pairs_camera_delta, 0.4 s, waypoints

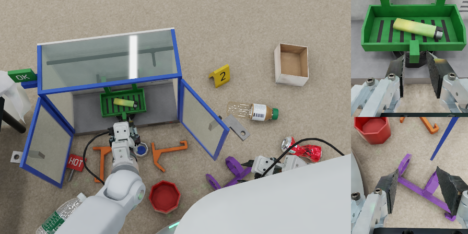R 184 155 989, -57 6 82, 37 -87 33, 47. L -163 11 1156, -11 -60 79, 99 -12 4, 27. Camera 1172, 0 -35 -94

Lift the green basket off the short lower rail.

R: position x=+0 y=+0 z=+0 grip=+1 | L: position x=-4 y=-12 z=+13 rotation rx=+0.0 ry=-0.2 rz=+0.1 grip=-27
